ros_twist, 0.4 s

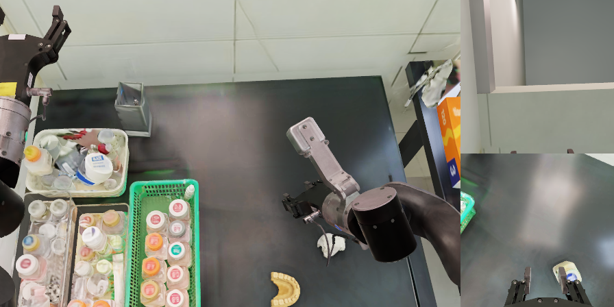R 416 -103 117, 50 28 -82, 51 -86 1, 38. L 539 287 431, 100 0 2, 0 -100 0, 71. Camera 111 23 897, 44 0 -90, 0 -100 0

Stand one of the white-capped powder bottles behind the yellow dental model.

right_twist: {linear: {x: -0.114, y: 0.237, z: -0.002}, angular: {x: 0.00, y: -0.02, z: 0.07}}
right_gripper: {position: 0.039}
left_twist: {linear: {x: 0.000, y: 0.000, z: 0.000}, angular: {x: 0.00, y: 0.00, z: 0.00}}
left_gripper: {position: 0.071}
